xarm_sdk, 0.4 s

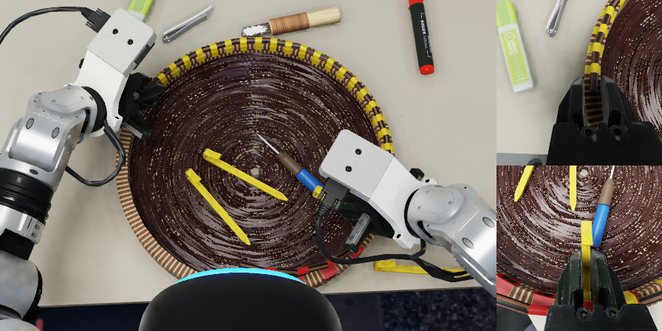R 266 -96 49, 32 57 -76, 87 -49 0, 7. L 414 122 46, 59 -45 -67, -59 -80 1, 14. Camera -2 0 864, 36 1 -93, 1 -100 -1
right.set_servo_cartesian([266.4, -95.6, 49.2, -179.8, -40.9, 60.5])
right.set_gripper_position(70)
left.set_servo_cartesian([414.3, 122.5, 46.5, 178.7, -47.9, -35.5])
left.set_gripper_position(146)

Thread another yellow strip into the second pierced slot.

right.set_servo_cartesian([266.0, -96.5, 48.1, -179.8, -40.8, 60.3])
right.set_gripper_position(264)
left.set_gripper_position(0)
